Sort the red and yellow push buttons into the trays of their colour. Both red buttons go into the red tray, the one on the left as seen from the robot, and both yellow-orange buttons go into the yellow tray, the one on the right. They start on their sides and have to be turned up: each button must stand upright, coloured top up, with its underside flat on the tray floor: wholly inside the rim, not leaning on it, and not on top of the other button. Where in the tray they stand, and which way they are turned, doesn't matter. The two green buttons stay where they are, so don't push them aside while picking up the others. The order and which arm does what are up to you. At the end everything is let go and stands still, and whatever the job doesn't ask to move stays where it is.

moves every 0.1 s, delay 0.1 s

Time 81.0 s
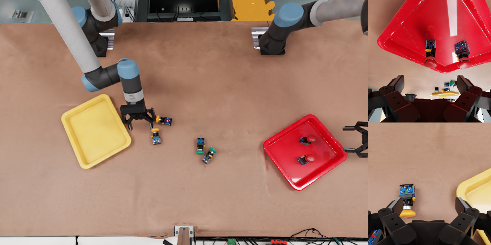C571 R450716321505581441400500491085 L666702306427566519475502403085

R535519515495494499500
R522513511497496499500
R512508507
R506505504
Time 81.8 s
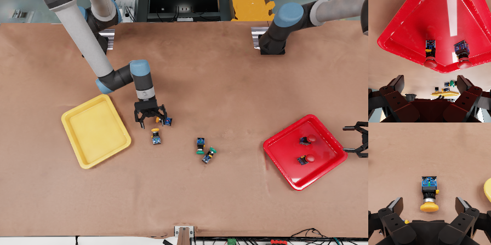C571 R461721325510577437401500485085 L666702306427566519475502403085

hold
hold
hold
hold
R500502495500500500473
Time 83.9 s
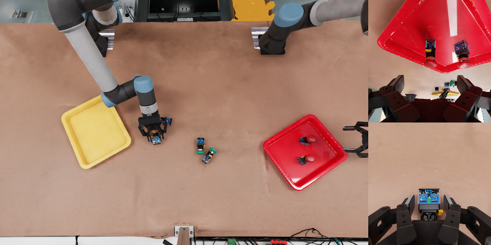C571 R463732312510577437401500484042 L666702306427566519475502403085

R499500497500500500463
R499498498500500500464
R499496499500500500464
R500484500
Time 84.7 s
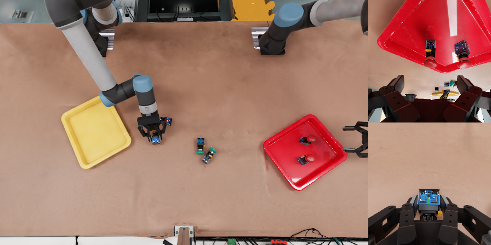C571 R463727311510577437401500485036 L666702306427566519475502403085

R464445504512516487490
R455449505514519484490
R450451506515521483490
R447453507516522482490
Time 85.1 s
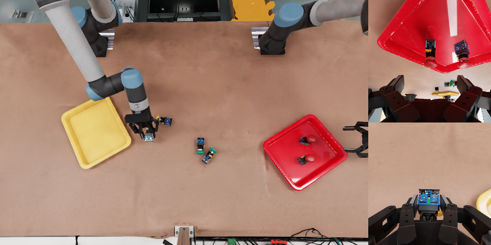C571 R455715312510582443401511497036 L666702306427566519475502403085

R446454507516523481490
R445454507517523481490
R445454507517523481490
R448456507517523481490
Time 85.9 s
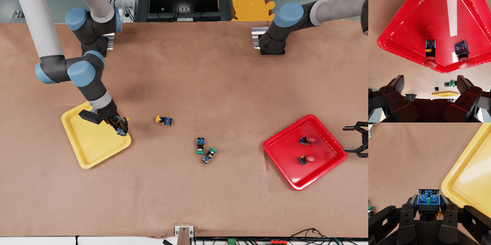C571 R430696314519591462414534539036 L666702306427566519475502403085

R494491502501503497490
R497494501
R499495501
R500497501
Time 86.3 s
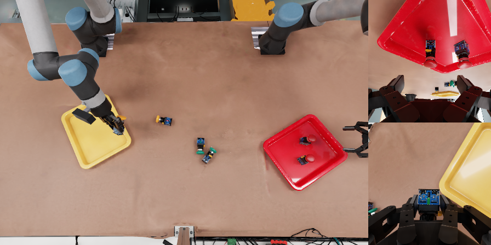C571 R428693314521591464417536543036 L666702306427566519475502403085

R500498501
hold
hold
hold
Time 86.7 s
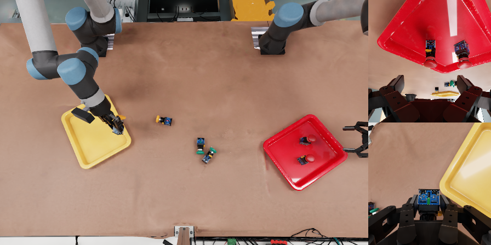C571 R428692315521591463417537543036 L666702306427566519475502403085

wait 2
R498505499502502498490
R492517499507508493490
R483534499513517486490
R472553500521527477490
R462567502529537469490
R454575504536546462490
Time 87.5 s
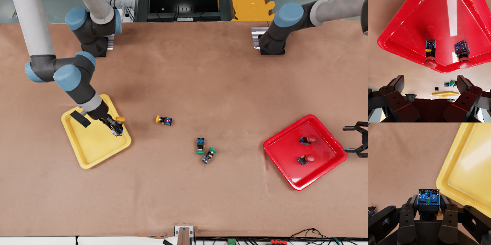C571 R424699314526591469427540556036 L666702306427566519475502403085

R450575506540553457490
R448570507543556455490
R449560507542556454490
R453549507540552457490
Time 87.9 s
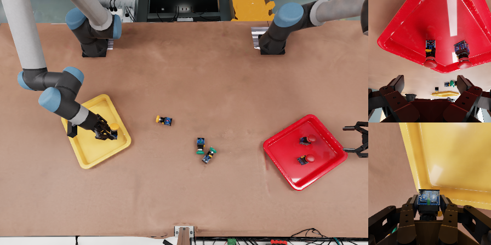C571 R413717316547586482471535589036 L666702306427566519475502403085

R459537505534545463490
R469525504526534471490
R479515503517523481490
R488509502511513489490
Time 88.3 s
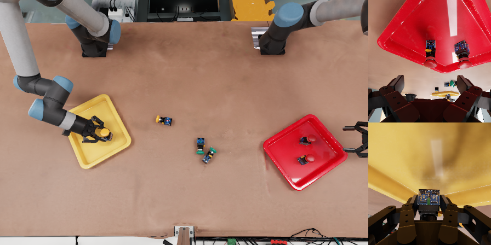C571 R403726317566573483516509598036 L666702306427566519475502403085

R494505501506507494490
R497503501503503497490
R499503500502502498490
R499502500
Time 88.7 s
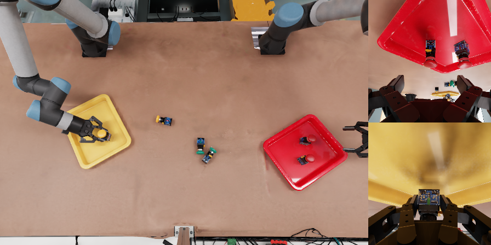C571 R401728317569570482524502597036 L666702306427566519475502403085

R499502500
hold
hold
hold
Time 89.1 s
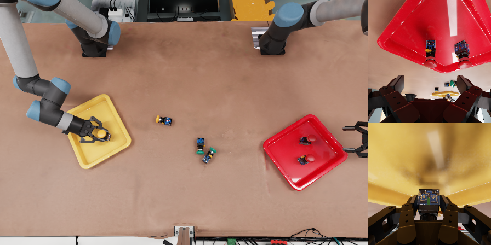C571 R401728317570569482525500597036 L666702306427566519475502403085

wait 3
R501503500
R501507500
R501509500
R501511500
R501509501500499500522
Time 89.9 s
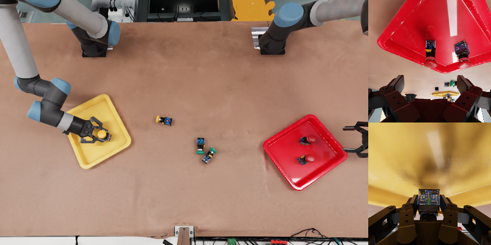C571 R401729317570569482525500597036 L666702306427566519475502403085

R501508501500499500522
R501505501500499500522
R501503500500499500522
R491492502500500500520
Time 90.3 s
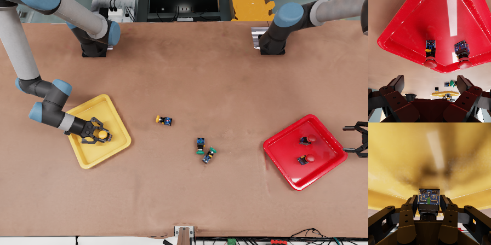C571 R401731317570569482525500597045 L666702306427566519475502403085

R481481505500500500506
R465465509
R452451512
R460442514501499505500
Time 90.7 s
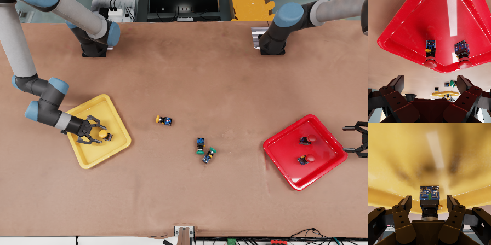C571 R397728319570569483524500597058 L666702306427566519475502403085

R473436514502498510500
R495441514502497511500
R514447514502498510500
R517462511501498507500
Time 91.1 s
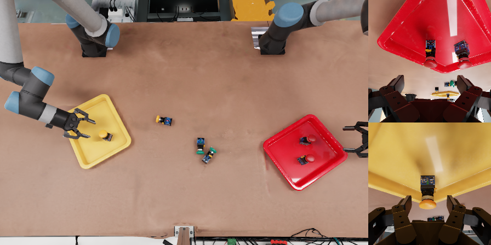C571 R390714322566573485523499597058 L666702306427566519475502403085

R515475507500499504500
R509485504
R505492502
R502495501
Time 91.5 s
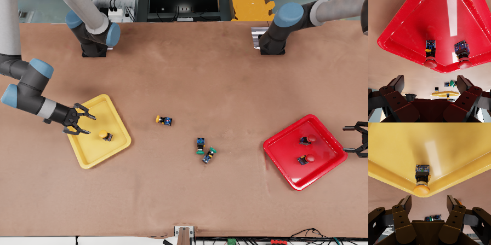C571 R393707324564576486522500598058 L666702306427566519475502403085

R501497500
R501498500
hold
hold
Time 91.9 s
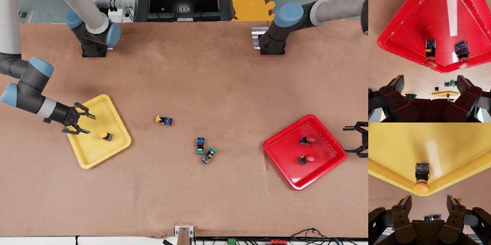C571 R394706324563576486522500598058 L666702306427566519475502403085

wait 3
R505502499
R520506498501500501500
R543511497501500502500
R570518497502500503500
R597523501501500504500
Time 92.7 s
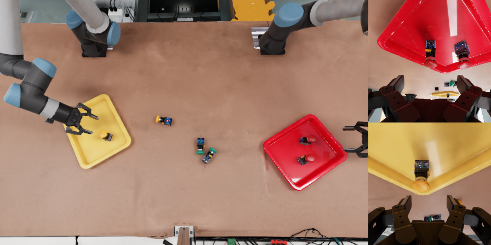C571 R398707323562577486522500598058 L666702306427566519475502403085

R620527508501500503500
R598522509
R609522518
R615521528
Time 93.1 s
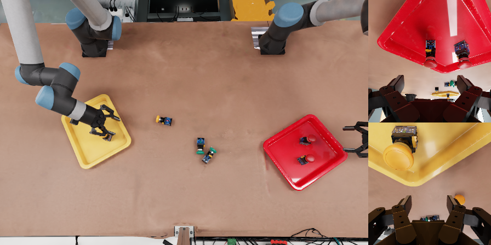C571 R423712324560579486522500598058 L666702306427566519475502403085

R623520538500500498500
R597516533
R592514537500500497500
R579512537500500497500
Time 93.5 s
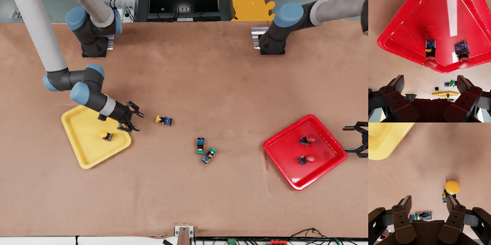C571 R449716330561578486522501598058 L666702306427566519475502403085

R563510532
R544508524
R527506516
R514505509
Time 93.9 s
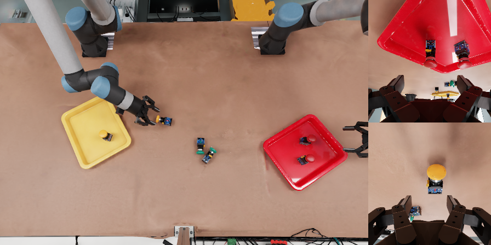C571 R466718338562577486522500598058 L666702306427566519475502403085

R506504505
R502503503
R501503502
R500503502
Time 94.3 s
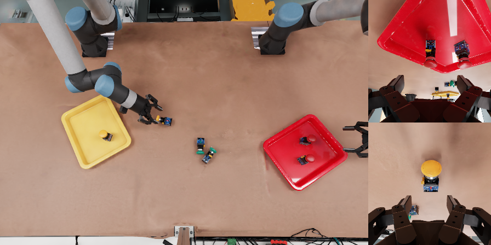C571 R468718339563577486522500598058 L666702306427566519475502403085

R500502501
hold
hold
hold
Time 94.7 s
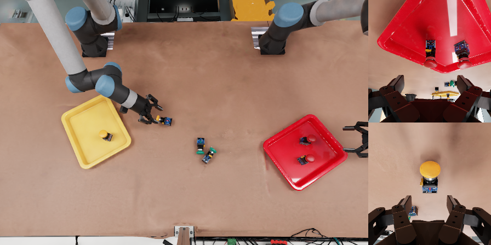C571 R468719340563577486522500598058 L666702306427566519475502403085

hold
R503504499
R506509499500500499500
R509513499
R511515498
R512516497
R513517497
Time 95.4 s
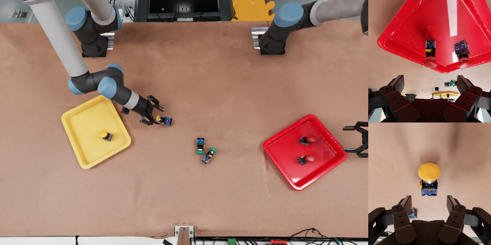C571 R470722340563577486522499598058 L666702306427566519475502403085

R513517497
R513518496
R513518496
R513518496
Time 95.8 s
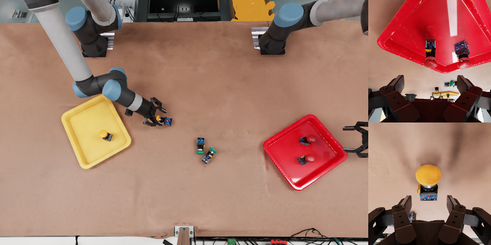C571 R473727339563576486522499598058 L666702306427566519475502403085

R512516496
R511515496
R509512497499500500460
R507509497499500500460
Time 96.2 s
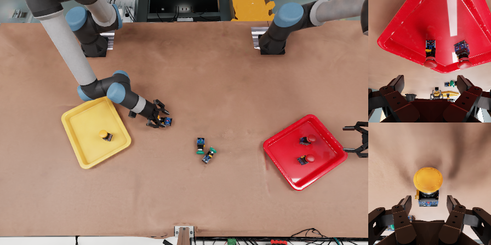C571 R475731339563576486522499598058 L666702306427566519475502403085

R505505497499500500460
R503503498
R502501498500500500460
R501500498500500500463
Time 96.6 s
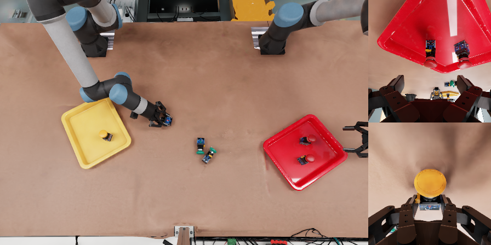C571 R477733338563576486522500598036 L666702306427566519475502403085

R501498499500500500464
R501496499500500500464
R501484500
R500472500
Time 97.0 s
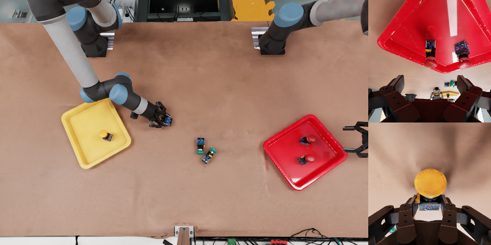C571 R477733338563576486522500598036 L666702306427566519475502403085

R491451500503504501490
R482434501506507503490
R464428502512512505490
R448428503516516507490
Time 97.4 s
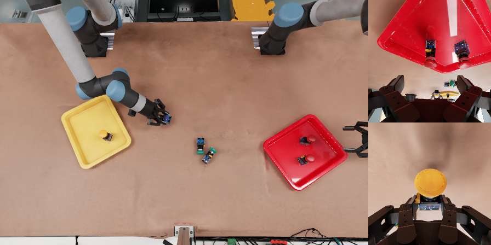C571 R475724338562578487524497597036 L666702306427566519475502403085

R455445503514514506490
R447448504515515507490
R442449504517517507490
R434446505519519508490
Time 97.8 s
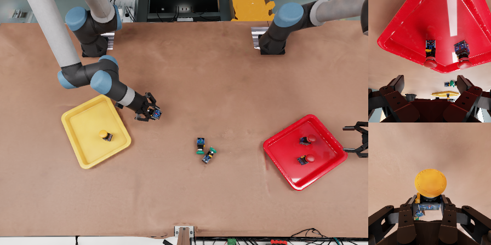C571 R464709339556582490536487592036 L666702306427566519475502403085

R428442505521520509490
R443454505516516507490
R445455505517516508490
R447456505517517508490
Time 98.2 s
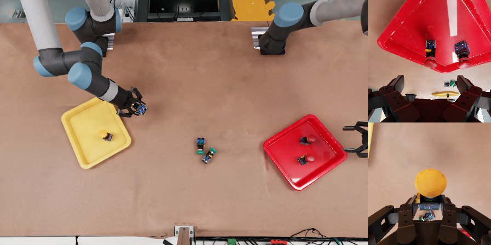C571 R449698340549587496551476583036 L666702306427566519475502403085

R459465504514514506490
R470474503510510504490
R482484502505506502490
R491490500502503501490
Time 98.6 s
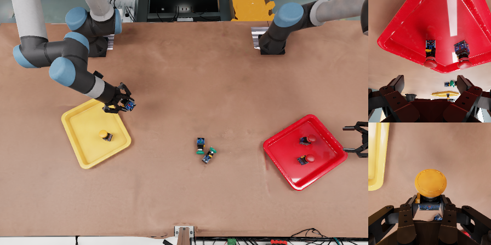C571 R439690341544590501561469573036 L666702306427566519475502403085

R495494500
R497495499
R498496499
R499497499
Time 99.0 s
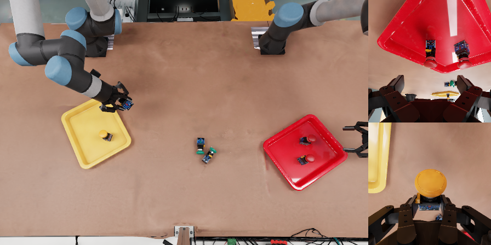C571 R437688342543590502563468571036 L666702306427566519475502403085

hold
hold
hold
hold
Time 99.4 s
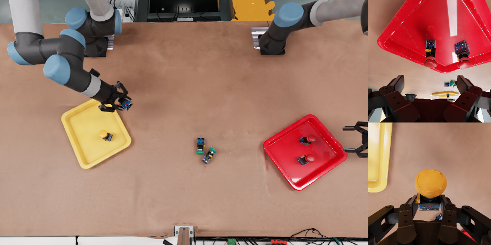C571 R437688341543590501563469571036 L666702306427566519475502403085

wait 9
R497505499503502501490
R486514496509508503490
R470528492518517505490
R451544489528528509490
R432558489538538513490
R417568492546546516490
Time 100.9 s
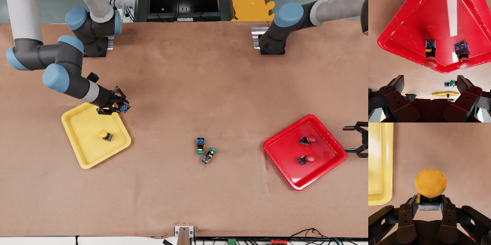C571 R431694340540591508572463559036 L666702306427566519475502403085

R406573498552550519490
R401573506556552522490
R401569513557551523490
R406561519555547523490
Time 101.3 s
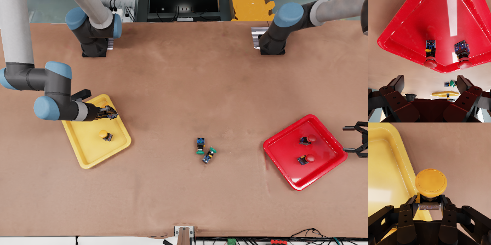C571 R410711339535588531592461508036 L666702306427566519475502403085

R417551523551542521490
R431540522543534518490
R449528518532525514490
R466517513521516509490
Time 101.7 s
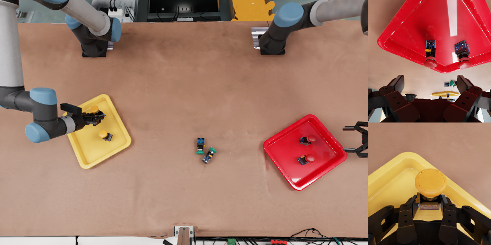C571 R390724343536576554591484462036 L666702306427566519475502403085

R480509508512509505490
R489504504507504503490
R494501502503502502490
R496500500
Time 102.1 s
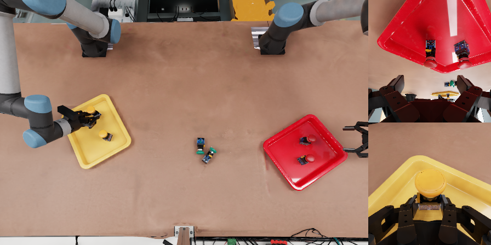C571 R384727346538570561588495452036 L666702306427566519475502403085

R497500500
R497500500
hold
hold
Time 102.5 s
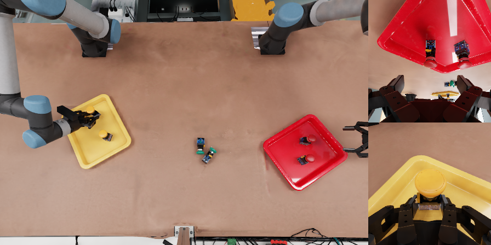C571 R383728346537570561587496451036 L666702306427566519475502403085

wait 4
R501503499
R502507499500500499490
R502509499
R502510500
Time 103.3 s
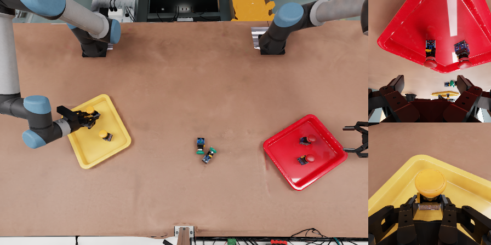C571 R383728346537570561587496451036 L666702306427566519475502403085

R501509500500500499540
R501507500500500499540
R501505501500500499540
R501504501501500500540
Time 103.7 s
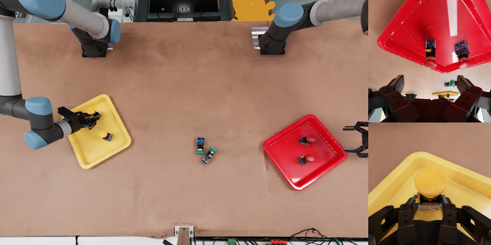C571 R383730346538570561587496451038 L666702306427566519475502403085

R496493492501500500540
R491482484501500500530
R482467470500500500516
R475454459500500500509
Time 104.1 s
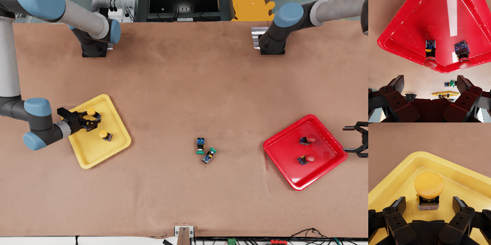C571 R382729344538569561587496451078 L666702306427566519475502403085

R474440458500500500506
R474429459
R480426468
R484428476
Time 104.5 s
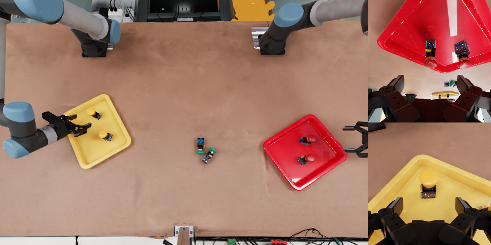C571 R377716334538569561587496451085 L666702306427566519475502403085

R490446485
R494462492
R497478496
R498487498
